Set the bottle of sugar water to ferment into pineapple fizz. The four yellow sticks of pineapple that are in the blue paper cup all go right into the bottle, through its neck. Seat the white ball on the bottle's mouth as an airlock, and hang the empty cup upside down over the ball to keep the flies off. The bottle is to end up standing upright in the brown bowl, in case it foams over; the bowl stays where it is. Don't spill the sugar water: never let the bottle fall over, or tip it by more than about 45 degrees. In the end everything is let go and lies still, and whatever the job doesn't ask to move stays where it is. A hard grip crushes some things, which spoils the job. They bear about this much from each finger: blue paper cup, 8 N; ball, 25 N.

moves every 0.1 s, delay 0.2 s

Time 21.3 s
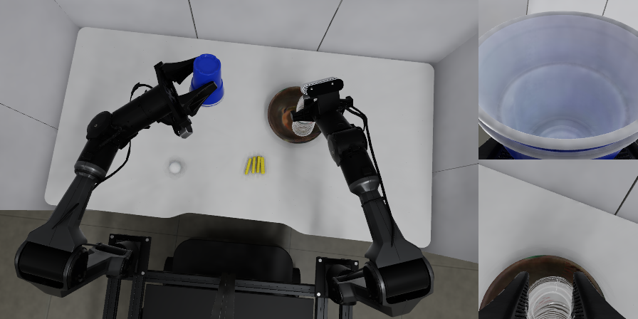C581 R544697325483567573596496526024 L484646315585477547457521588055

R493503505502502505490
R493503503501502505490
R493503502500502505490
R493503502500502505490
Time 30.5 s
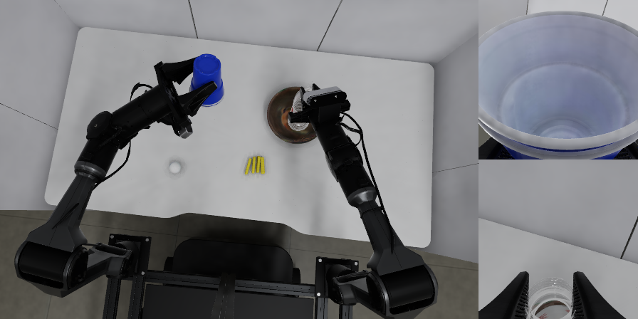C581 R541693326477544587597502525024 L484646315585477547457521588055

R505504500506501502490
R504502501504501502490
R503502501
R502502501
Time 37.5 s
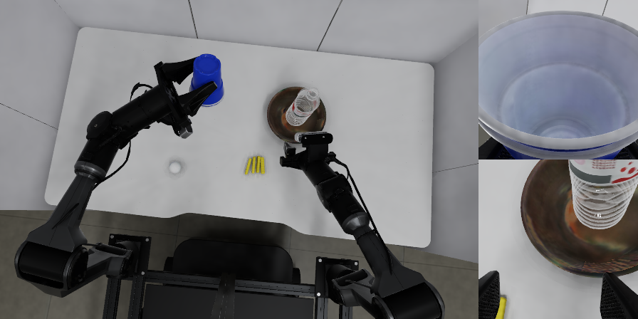C581 R538722294479579557598518512058 L484646315585477547457521588055

R450513497474512499500
R442515500474514496500
R438518501474514494500
R444515502481512495500
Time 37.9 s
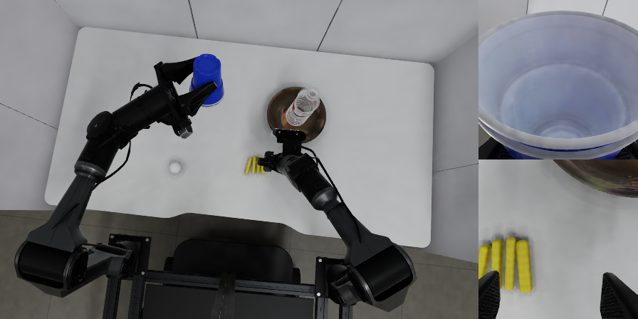C581 R526735287490597523599511494058 L484646315585477547457521588055

R452510503487510496500
R467499508497506500500
R478490512503504503500
R484485515507502506500
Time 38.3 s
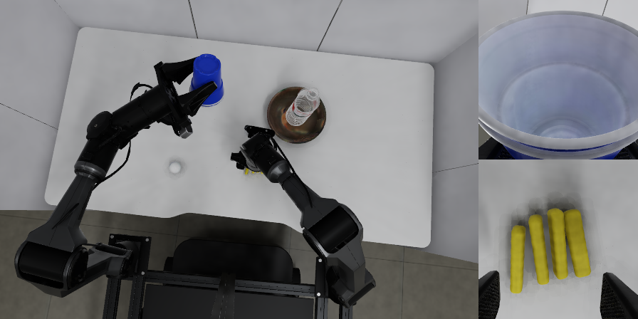C581 R511745283505600494598494481058 L484646315585477547457521588055

R486483517508502507500
R486483517508501507500
R486483517508501507500
R488486514507501506500
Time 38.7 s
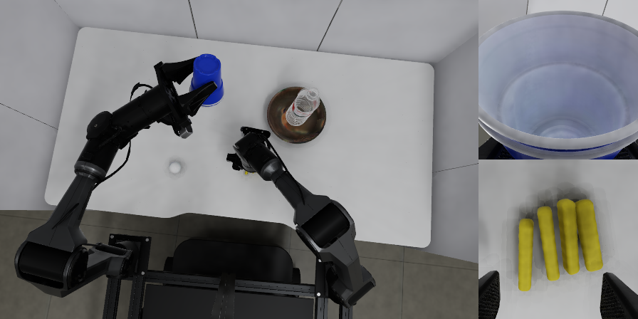C581 R510746283507599492598492480058 L484646315585477547457521588055

R492489510506500505500
R495493507504500503500
R497496504
hold
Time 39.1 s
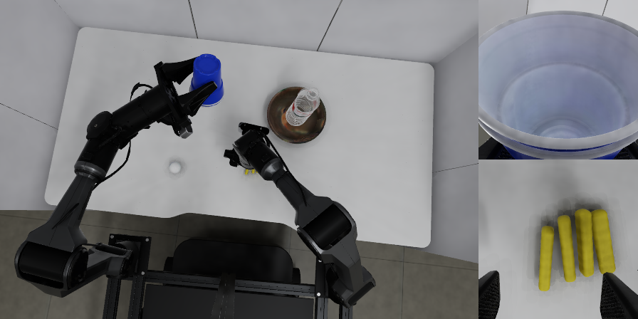C581 R507743285503600497598497479058 L484646315585477547457521588055

hold
hold
hold
R506504507501498500460
R512507514501496501460
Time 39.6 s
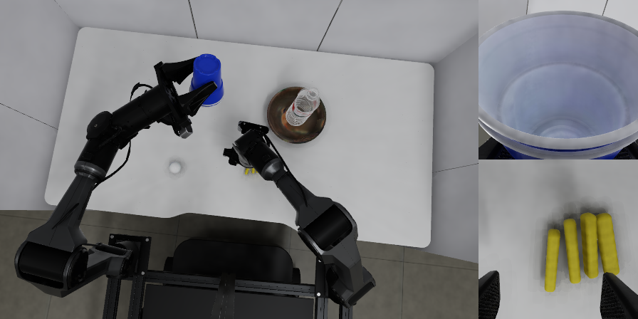C581 R507742286502600498598498479058 L484646315585477547457521588055

R517510519501494500471
R520513519500493499490
R520515518500493499500
R519516518499492499500
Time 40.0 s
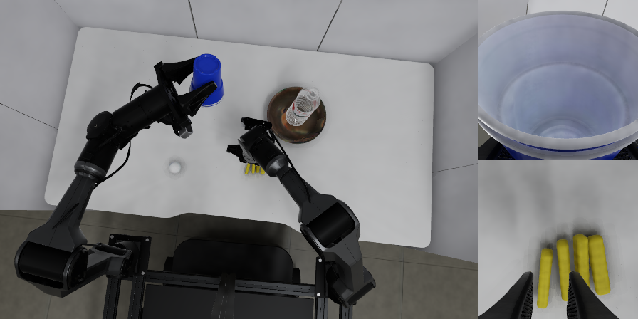C581 R510743290500600499598499482018 L484646315585477547457521588055

R514519513499494499500
R509522508499496499500
R505523503
R503524501
